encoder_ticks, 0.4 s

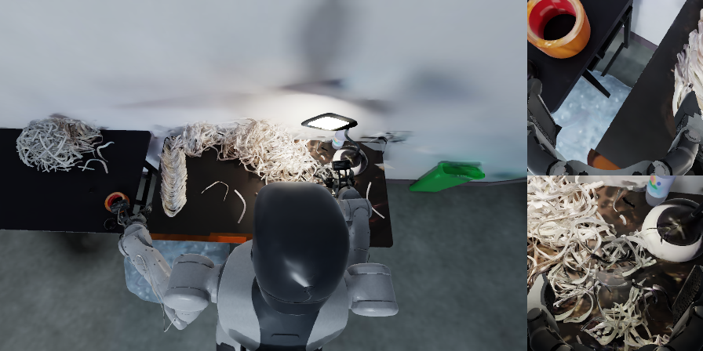R joints -90 -79 93 -127 -77 -2 63, 456 -252 214, 81 9 -58, 12 -99 1, 121. L joints 102 -79 -139 -95 67 -14 -39, 284 655 98, 65 43 -62, 54 -84 -2, 119. Camera 26 42 1253, 37 2 -93, 4 -100 -1
1030,1151,3108,604,1168,2022,2766,121,3206,1152,469,963,2808,1884,1605,119

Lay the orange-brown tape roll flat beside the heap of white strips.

1030,1151,3108,604,1168,2022,2766,121,3055,1293,459,1230,2825,1941,1628,120
